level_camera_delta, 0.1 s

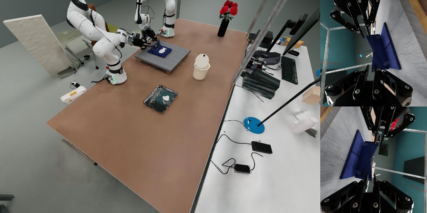R -127 701 1329, 97 12 -21, 16 -97 17, 22. L -55 701 1450, 56 12 -82, 7 98 19, 21. Camera 862, -1 81 59, 100 2 0

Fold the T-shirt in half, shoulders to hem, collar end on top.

R487510508511507506501 L488510507502494512501
